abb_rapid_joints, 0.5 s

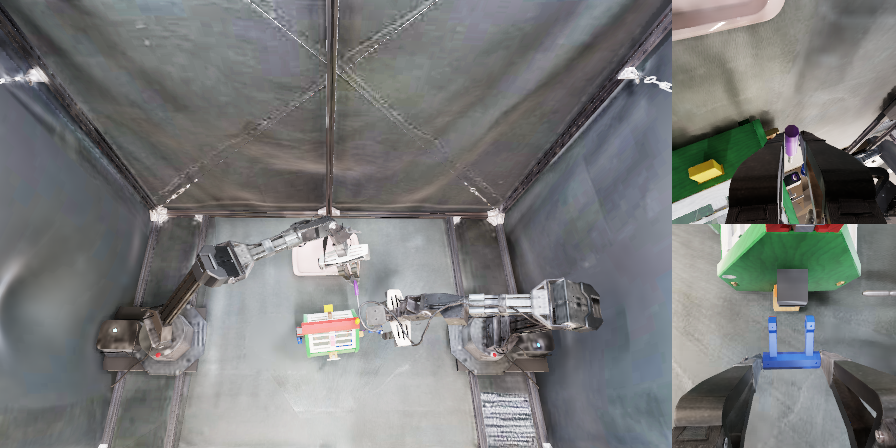R joints -8 -15 49 11 31 -24, 28 -150 90, -4 43 -90, 99 11 1, 45. L joints 31 43 -30 -37 73 -53, 160 -78 90, -46 -37 -81, 12 -93 35, 10. Camera -208 8 1243, 44 -2 -90, 0 -100 3
T_ROB_R: MoveAbsJ [-8.2,-15.2,48.7,11.4,31.1,-23.9], vmax, fine, tool0;
T_ROB_R: g_MoveTo 44.7;
T_ROB_L: MoveAbsJ [30.6,43.0,-29.7,-36.8,73.3,-53.1], vmax, fine, tool0;
T_ROB_L: g_MoveTo 9.9;

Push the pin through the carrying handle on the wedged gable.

T_ROB_R: g_MoveTo 0.0;
T_ROB_L: MoveAbsJ [28.1,39.8,-25.7,-37.6,70.0,-53.3], vmax, fine, tool0;
T_ROB_L: g_MoveTo 0.0;
